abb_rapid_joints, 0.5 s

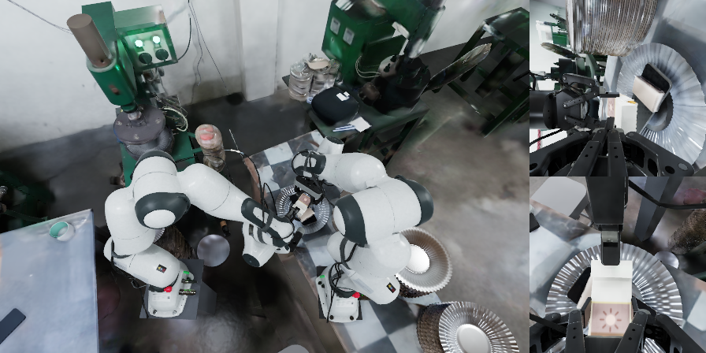R joints -49 -6 62 -150 28 127 -154, 324 -211 88, -33 23 -91, 57 82 0, 55. L joints -24 19 -48 -142 131 125 -59, 274 -176 122, 73 -52 -44, -36 25 -90, 0. Camera -193 -41 1245, 49 1 -87, 3 -100 1
T_ROB_R: MoveAbsJ [-48.8,-5.6,62.5,-150.0,28.3,127.1,-153.8], vmax, fine, tool0;
T_ROB_R: g_MoveTo 55.3;
T_ROB_L: MoveAbsJ [-23.8,18.8,-48.2,-142.2,131.1,125.2,-58.8], vmax, fine, tool0;
T_ROB_L: g_MoveTo 0.0;

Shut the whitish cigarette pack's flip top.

T_ROB_R: g_MoveTo 14.9;
T_ROB_L: MoveAbsJ [-24.1,21.0,-47.2,-140.7,132.7,124.6,-58.2], vmax, fine, tool0;
T_ROB_L: g_MoveTo 0.1;
